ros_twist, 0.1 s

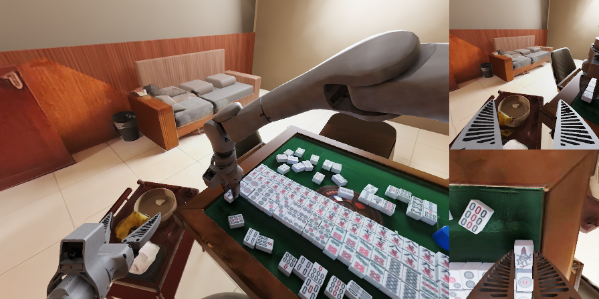R 538 -3 10, 14 -11 -98, 66 75 1, 34. L 342 269 141, 93 2 -37, 2 -100 -2, 119. Base. Camera 49 25 583, 81 0 -59, 0 -100 0

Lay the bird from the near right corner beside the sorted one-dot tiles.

right_twist: {linear: {x: -0.002, y: 0.002, z: -0.004}, angular: {x: 0.00, y: 0.00, z: 0.00}}
right_gripper: {position: 0.029}
left_twist: {linear: {x: 0.000, y: 0.000, z: 0.000}, angular: {x: 0.00, y: 0.00, z: 0.00}}
left_gripper: {position: 0.118}
cmd_vel: {linear: {x: 0.000, y: 0.000}, angular: {z: 0.00}}
